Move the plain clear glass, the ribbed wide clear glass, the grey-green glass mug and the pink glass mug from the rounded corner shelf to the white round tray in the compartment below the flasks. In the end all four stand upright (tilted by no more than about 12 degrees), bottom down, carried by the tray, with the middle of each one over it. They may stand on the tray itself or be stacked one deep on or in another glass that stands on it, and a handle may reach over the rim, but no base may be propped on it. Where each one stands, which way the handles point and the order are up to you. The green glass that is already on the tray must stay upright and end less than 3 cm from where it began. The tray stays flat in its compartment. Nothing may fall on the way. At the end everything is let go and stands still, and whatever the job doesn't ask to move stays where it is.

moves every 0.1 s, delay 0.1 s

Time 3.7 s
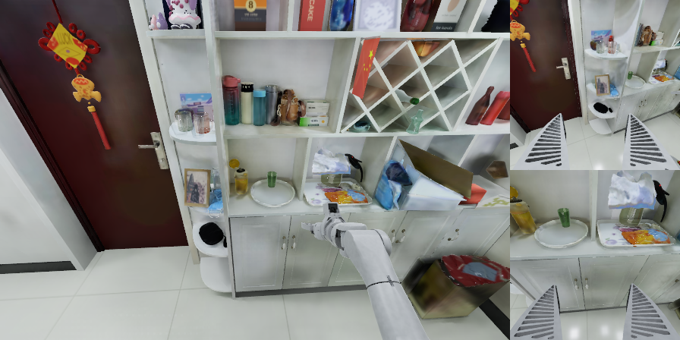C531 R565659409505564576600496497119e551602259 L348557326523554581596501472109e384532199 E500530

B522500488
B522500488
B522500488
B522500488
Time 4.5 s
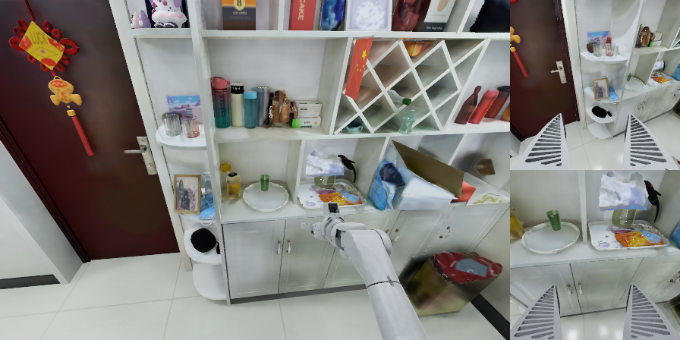C532 R567660410505564576600496497119e553604261 L350558327523554581596501472109e386534200 E500530

B522500488
B522500488
B522499488
B522499488
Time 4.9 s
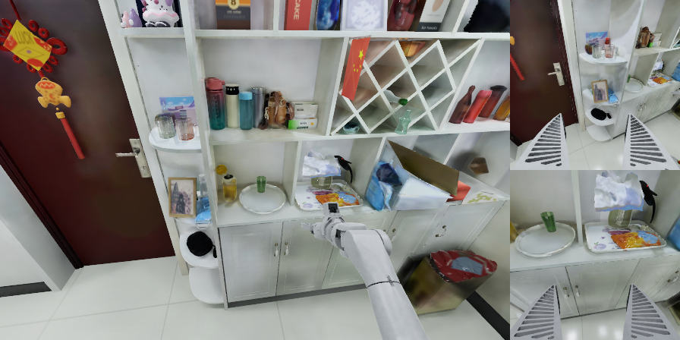C531 R564662410504564577600496498119e553605260 L348559325522554581596501473109e386535198 E500530

B522499488
B522499488
B522499488
B522499488
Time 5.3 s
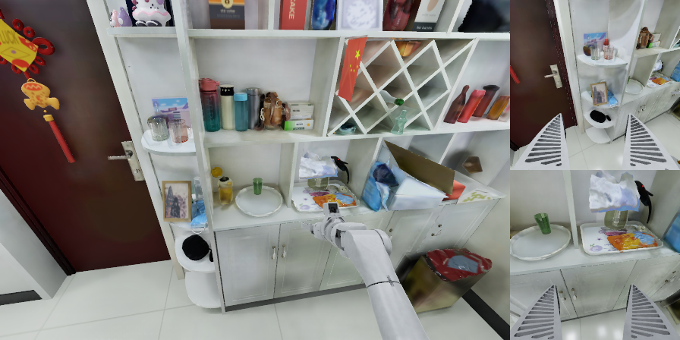C531 R568660410505564576600496497119e554604261 L351558328523554581596501472109e386534201 E500530

B522499488
B522499488
B522499488
B522499488
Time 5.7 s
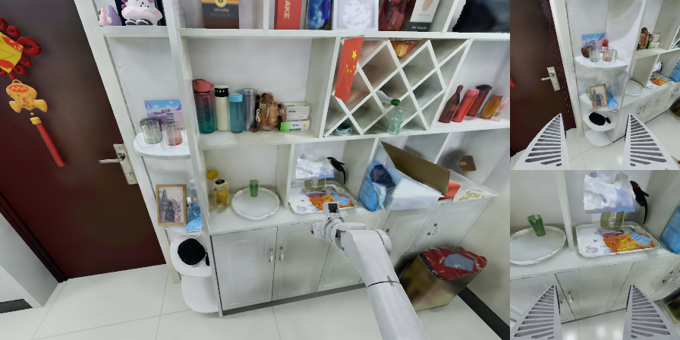C531 R568659407504564576600496497119e556603257 L352557323522554581596501473109e389533196 E500530

B522499488
B522499488
B522499488
B522499488
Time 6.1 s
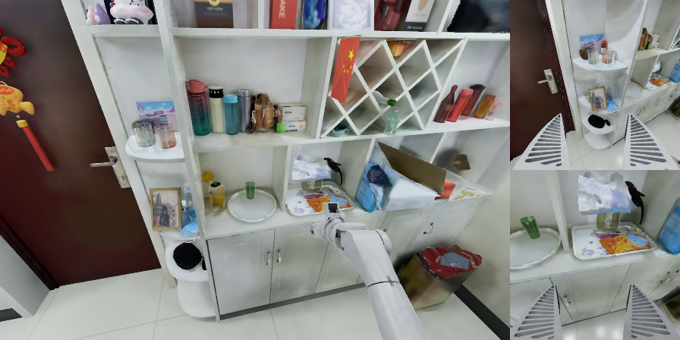C530 R568657413505564576600496497119e554601263 L351555329523554581596501472109e387531203 E500530

B522499488
B522499488
B522500488
B522500488
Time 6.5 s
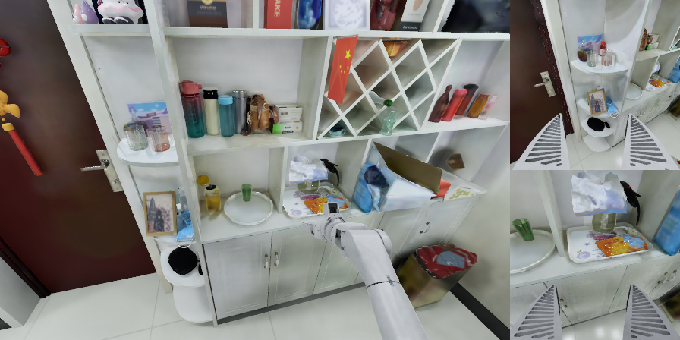C531 R564661410505564576600496497119e550605261 L347559327523554581596501472109e383535201 E500530

B522500488
B522499488
B522499488
B522499488
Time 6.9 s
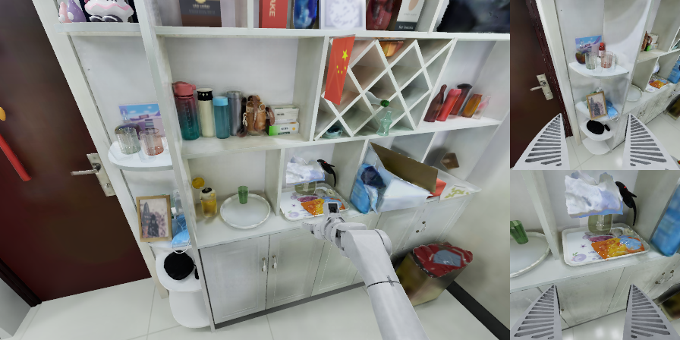C530 R567653410505564576600496496119e553597260 L350551327523554581596501472109e385527201 E500530

B522499488
B522499488
B522499488
B522499488
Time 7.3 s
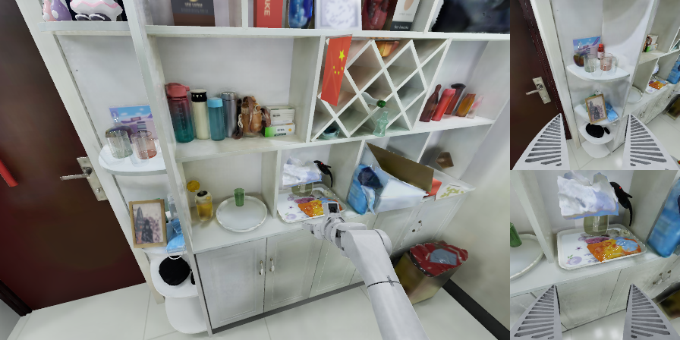C531 R569660409504564577600496498119e558603259 L353557323522554581596501473109e391533197 E500530

B522500488
B522500488
B522500488
B522499488
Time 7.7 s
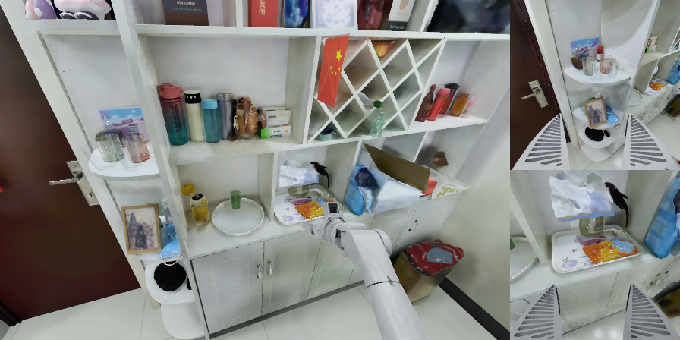C531 R565660414503564577600496499119e556604264 L350558325521554582597501474109e390534200 E500530

B522499488
B522499488
B522499488
B522500488
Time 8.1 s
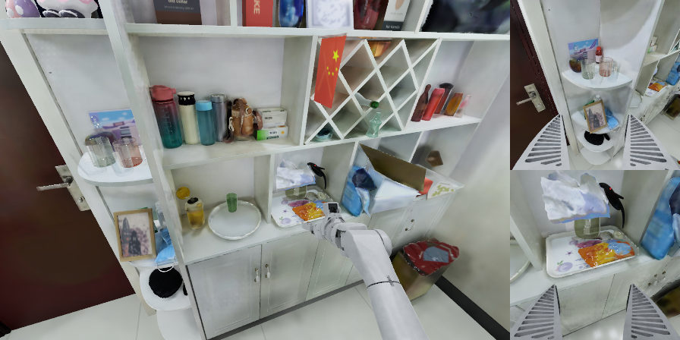C531 R569660413504564577600496498119e557604263 L353558327522554581596501473109e390534201 E500530

B522500488
B522500488
B522500488
B522499488
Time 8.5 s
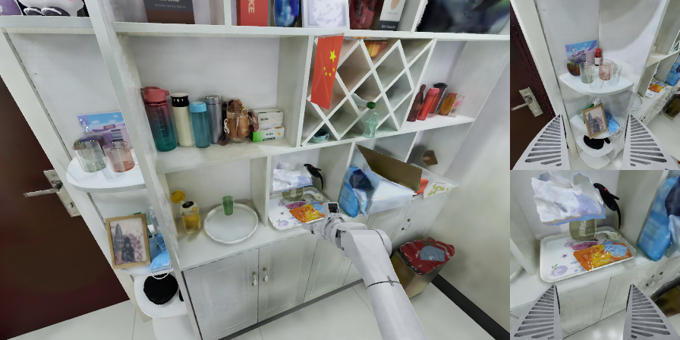C532 R567661412505564576600496497119e553605262 L350559329523554581596501472109e386535202 E500530

B522499488
B522499488
B522499488
B522500488
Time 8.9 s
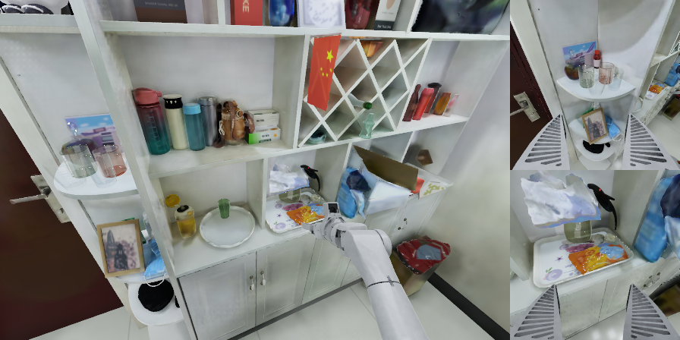C532 R567667411504564577600496498119e556611262 L351565325522554581596501473109e389541199 E500530

B522500488
B522500489
B522500489
B522499488
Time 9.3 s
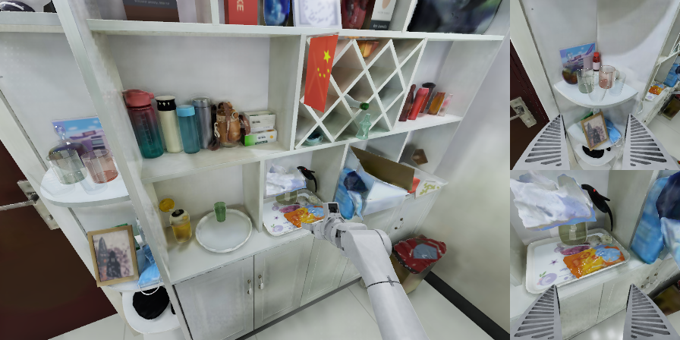C531 R566659413505564576600496497119e552602263 L349556330523554581596501472109e385532203 E500530

B522499488
B522499488
B522500488
B522500488
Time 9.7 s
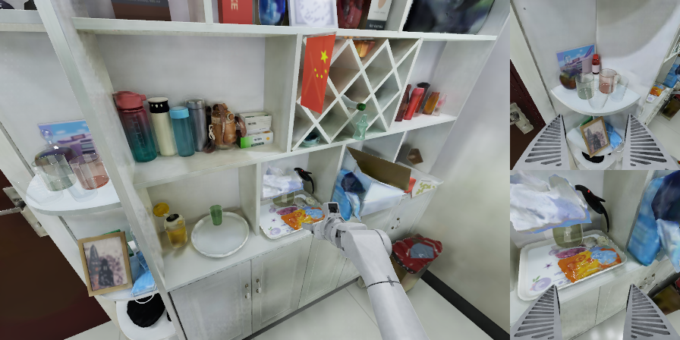C531 R567658413504564576600496498119e555602264 L351556328522554581596501473109e388532202 E500530

B522500488
B522500488
B517500492
B513500495
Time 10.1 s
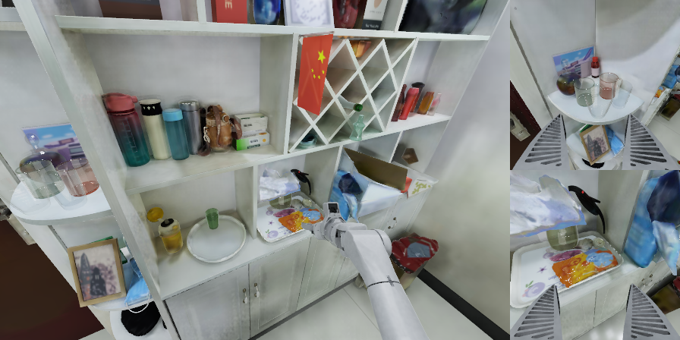C530 R567658412504564576600496497119e554602262 L350556327522554581596501473109e388532201 E500530

B508499498
hold
hold
hold
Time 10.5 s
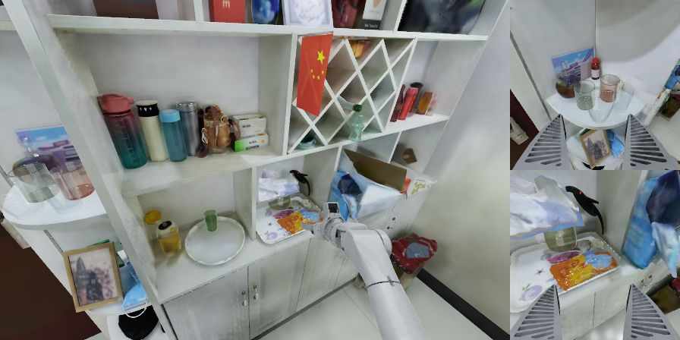C531 R566657415504564576600496498119e553601265 L349555330522554581596501473109e387531204 E500530

hold
L503504505500502500500
L505507511500504500500
L511512522501506500500
L516515530501508500500e491485518
L516514532501508500500e491481519
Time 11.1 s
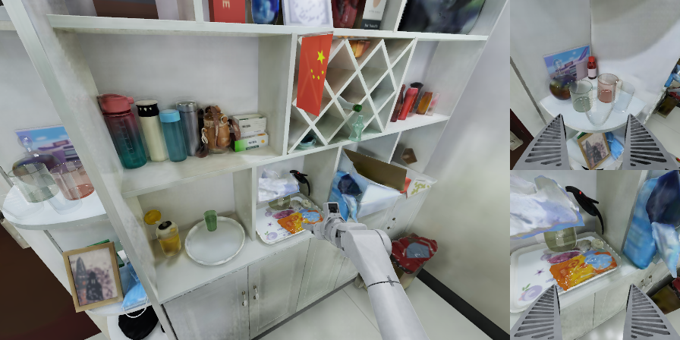C531 R566657415504564576600496498119e553601265 L352558336527553580594501467109e385530207 E500530

L514520528499506500500
L512516525499503500500
L511511522
L509508518
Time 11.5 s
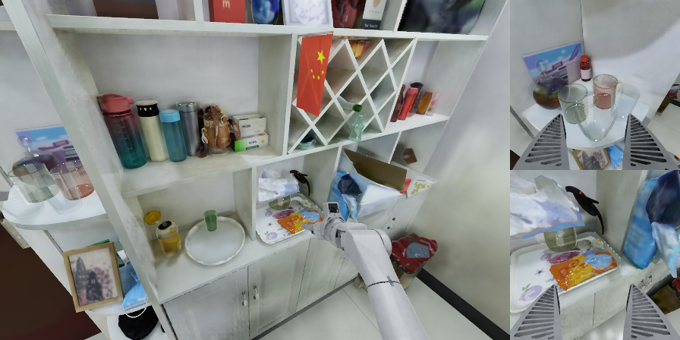C531 R566657415504564576600496498119e553601265 L357565345532554578592501461109e382526214 E500530

L509507515e498491506
L506503509e499491503
L502505501
hold
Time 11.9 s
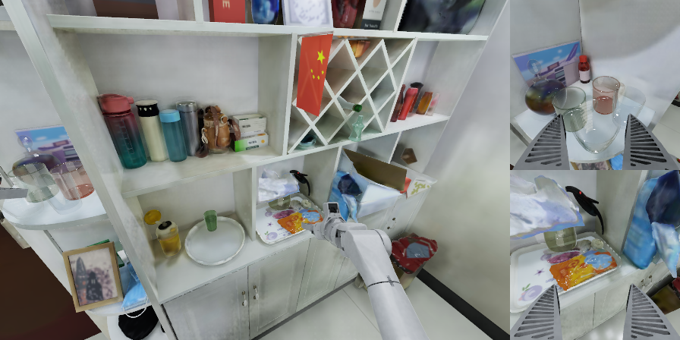C531 R566657415504564576600496498119e553601265 L359567351533553578592501461109e381524216 E500530

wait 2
L501501500500500500494
L501500500500500500494
L501500500500500500488
L501500500500500500488
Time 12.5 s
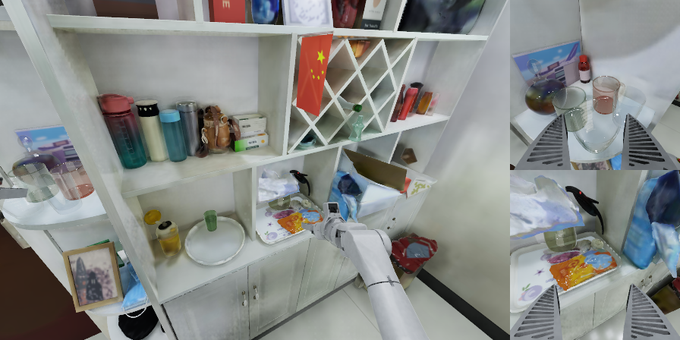C531 R566657415504564576600496498119e553601265 L359567351532553578592501461103e381524216 E500530

L500500500500500500488
L500500500500500500488
L500500500500500500488
L500500500500500500494
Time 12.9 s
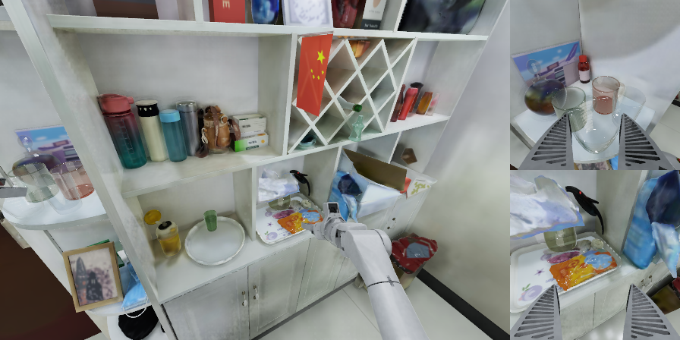C531 R566657415504564576600496498119e553601265 L360567352532553578592502461088e381524216 E500530

L500500500500500500494
L498493496500500500494
L496485492500500500504
L493484488
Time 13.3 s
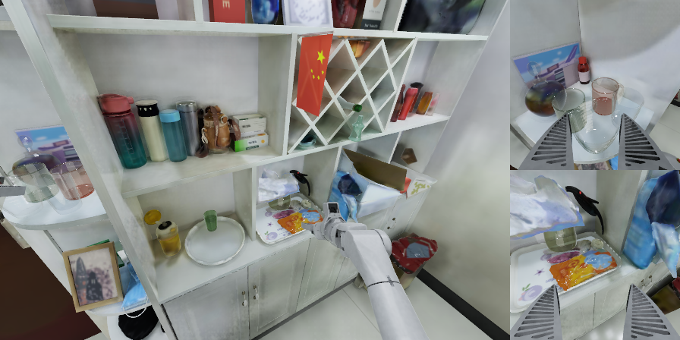C531 R566657415504564576600496498119e553601265 L360565351533553578592502460088e381524216 E500530

L491488485
L494495489e502491495
L497501495e501492497
L499502499
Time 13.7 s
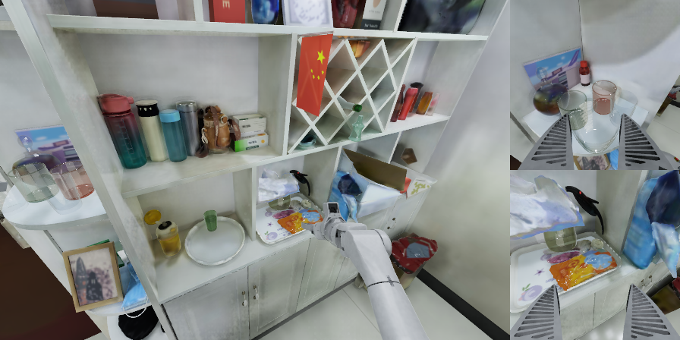C531 R566657415504564576600496498119e553601265 L358561347533553578592501461088e382522214 E500530

hold
L499498501
hold
hold
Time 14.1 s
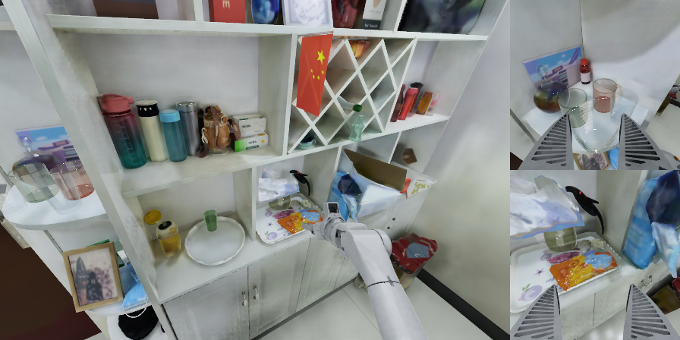C531 R566657415504564576600496498119e553601265 L357561346532554578592501461088e382521214 E500530

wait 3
L497499492
L494498483
L498500467500496500500
L503503454500492500500
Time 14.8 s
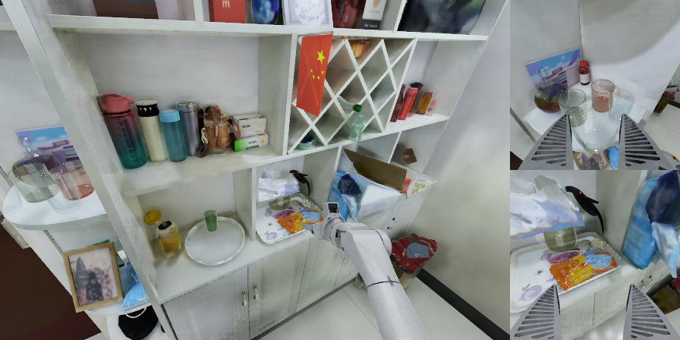C531 R566657415504564576600496498119e553601265 L357559342533553578592502461088e384521210 E500530

L521510448499487499500e540511431
L535514448499483499500e555518426
L545531457498486500500
L548540470499490499500
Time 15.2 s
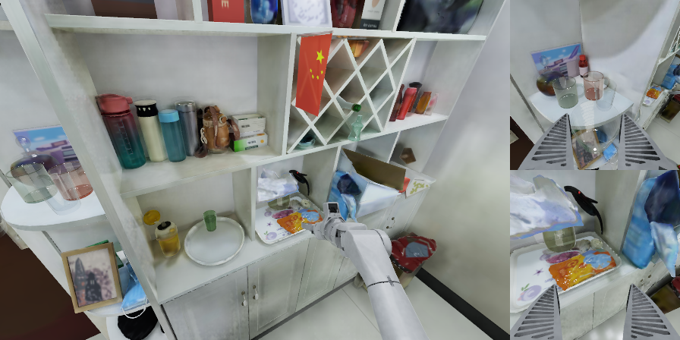C531 R565657415504564576600496498119e553601265 L367563325518553583597502477088e399527187 E500530

L549545488499495499500
L546548499
L544549504
L543547506e528530493
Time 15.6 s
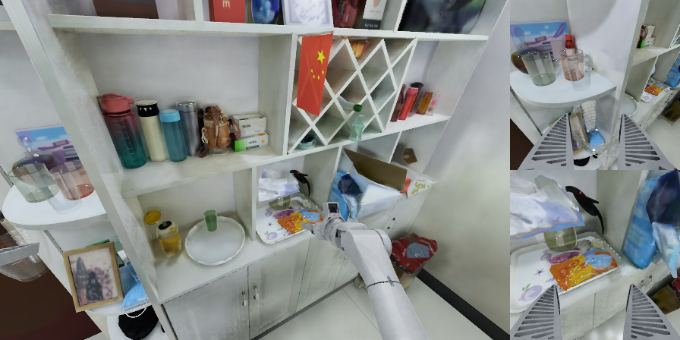C531 R566657415504564576600496498119e553601265 L385579321514554583599501483088e413538176 E500530

L543546507e528528494
L544544508
L543544508
L543545507
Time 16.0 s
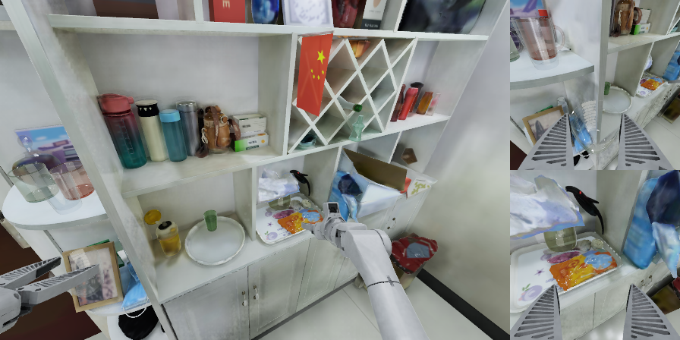C531 R566657415504564576600496498119e553601265 L406602324514554583599501483088e424549174 E500530

L543545509
L543545511
L542542518
L540541524
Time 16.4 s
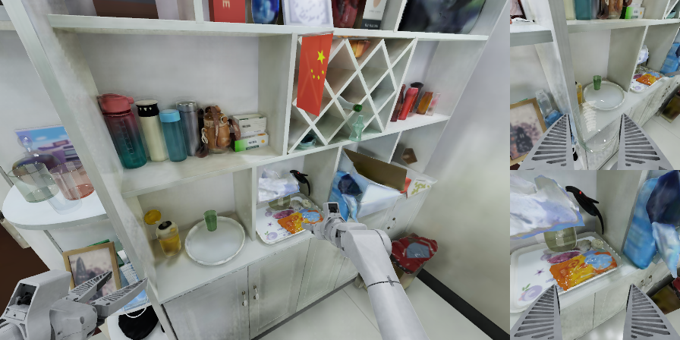C531 R566657415504564576600496498119e553601265 L425622329514554583599501483088e428557176 E500530

L539536535
L538532542501502501500
L533526550
L530521556501502501500
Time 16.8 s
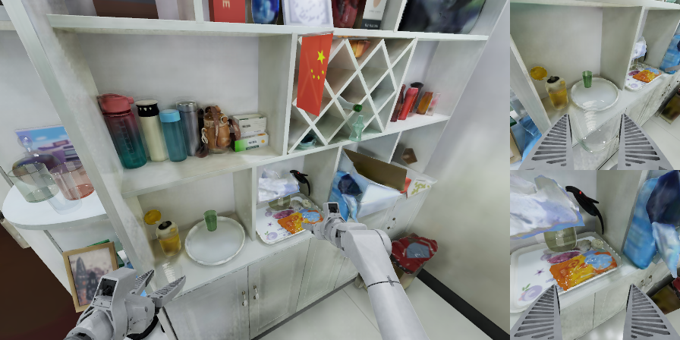C531 R566657415504564576600496498119e553601265 L441637342515554583598500483088e426572188 E500530

L526514562
L522509566501502501500
L519505568
L518503570501502502500
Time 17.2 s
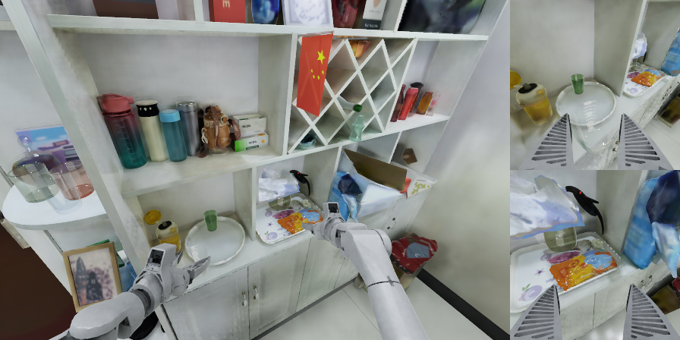C531 R566657415504564576600496498119e553601265 L453645366517554582598500480088e424590211 E500530

L518502570
L517501570502502501500
L518502569
L518502569501502501500
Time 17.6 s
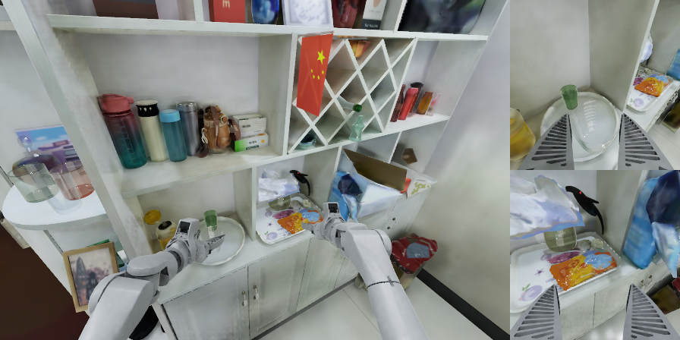C531 R566657415504564576600496498119e553601265 L461649391519554582597500477088e425598238 E500530

L518506565
L515510561
L514517552
L512520547502501500500
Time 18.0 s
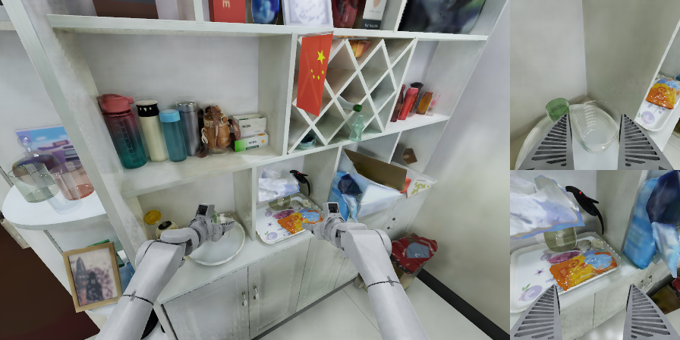C531 R566657415504564576600496498119e553601265 L468655415520554581597500476088e429598262 E500530

L511524540
L510525535
L508522523
L505517513
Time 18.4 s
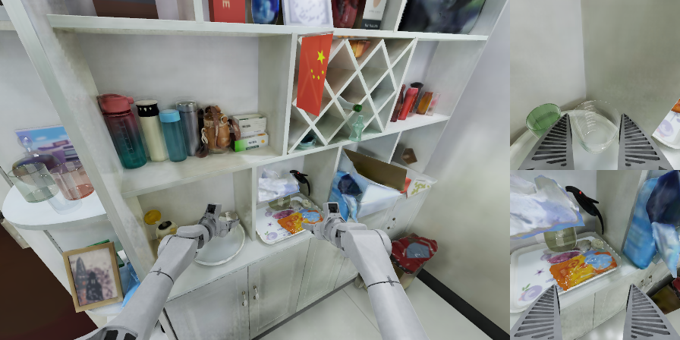C531 R566657415504564576600496498119e553601265 L470667429521554582597500475088e433595278 E500530

L504515506
L504512503
L504505502
L503502500
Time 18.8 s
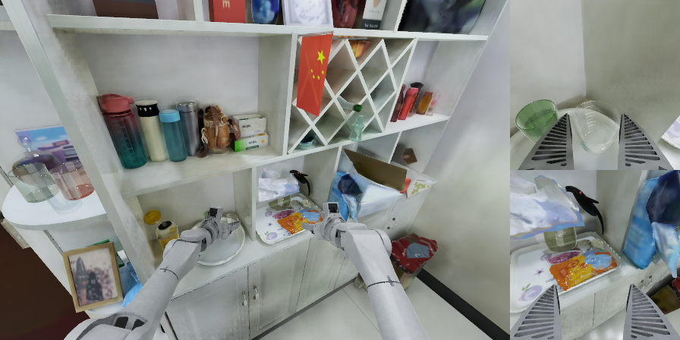C531 R566657415504564576600496498119e553601265 L471672431521553582597500476088e434593283 E500530

L503502499
L503502499
L503502499
L503502499
L503502499
L503502498
L503502498499501501516
L503502499499501501516
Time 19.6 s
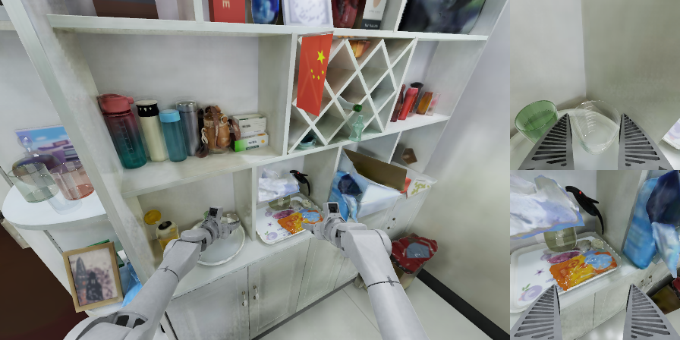C531 R566657415504564576600496498119e553601265 L471672431521553583597500475090e434593283 E500530

L502501499500501501511
hold
hold
hold
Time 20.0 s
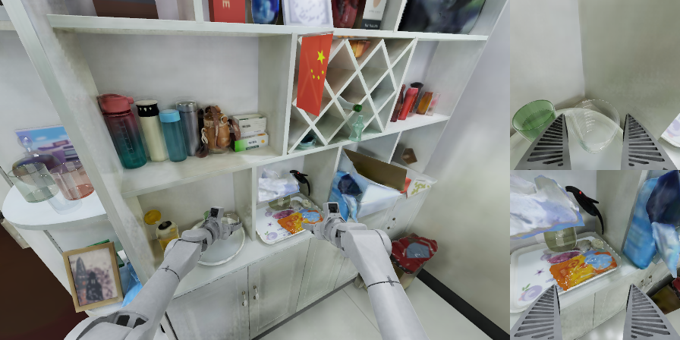C531 R566657415504564576600496498119e553601265 L472673431521553582597501475102e434593282 E500530

hold
L498495493
L496491486501499500500
L490487471
L486482459498499501500
L483481450
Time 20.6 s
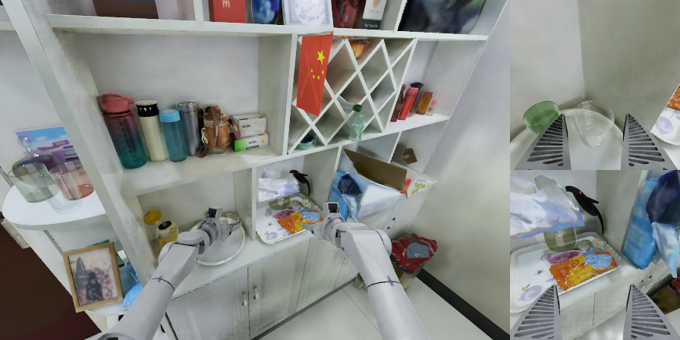C531 R566657415504564576600496498119e553601265 L470666424521552583597502475102e432597272 E500530

L483481445
L482484439498499499500
L482486435498498499500
L482489432
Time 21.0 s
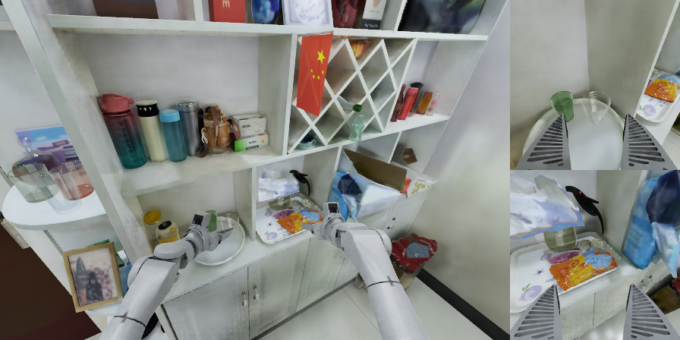C531 R566657415504564576600496498119e553601265 L463657404519553583597502476102e427599249 E500530

L482490431499498500500
L482490431
L482490431498498499500
L482488432
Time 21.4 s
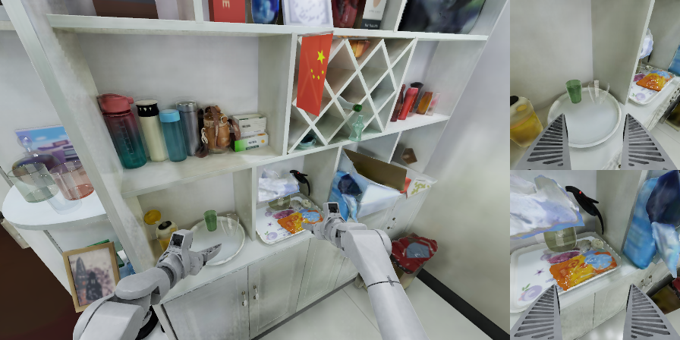C531 R566657415504564576600496498119e553601265 L455650378517553583598503479102e424595223 E500530

L482485434499498499500
L480480437
L478477439499498499500
L474471445
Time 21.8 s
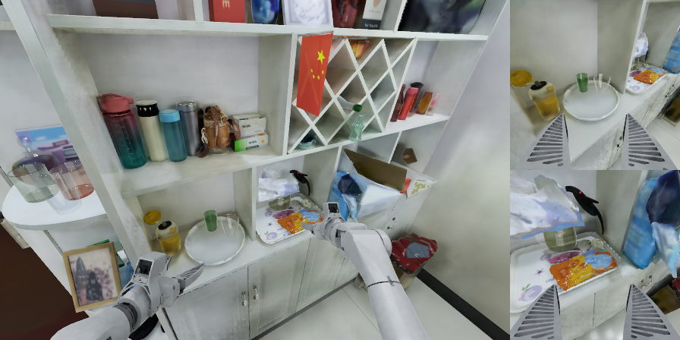C531 R566657415504564576600496498119e553601265 L446642353514553584598503482102e423581198 E500530

L471467449
L468461457499499499500
L467457463
L466454472
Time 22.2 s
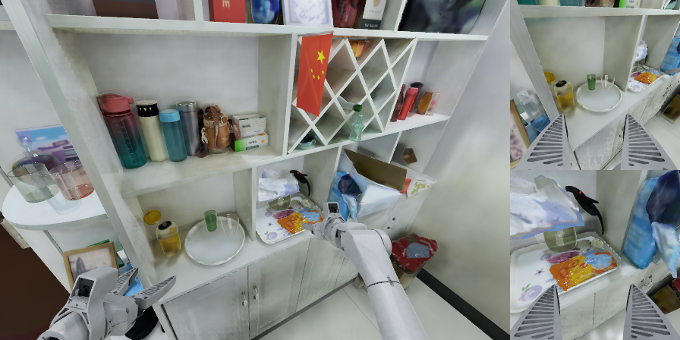C531 R566657414504564576600496498119e553601265 L432626335513553584598502483102e425562180 E500530

L464453478
L464451485
L464451489
L465450492
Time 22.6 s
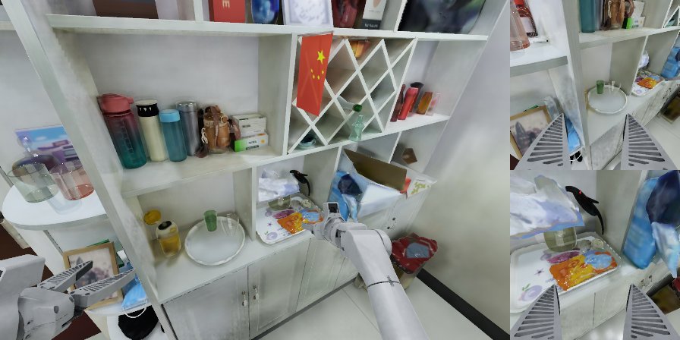C531 R566657414504564576600496498119e553601265 L416605327513554583599502483102e427551174 E500530

L464449493
L463449494500499500500
L462449496
L462451505500498499500
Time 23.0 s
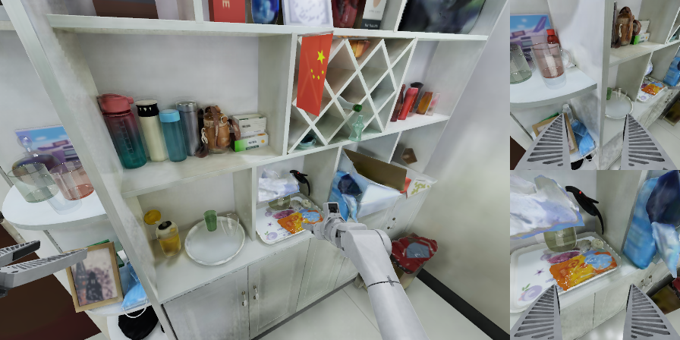C531 R566657414504564576600496498119e553601265 L400583323512553584599502485102e421546175 E500530

L461452514500497499500
L466460524500496500500
L472467531500495500500
L483478527500496500500
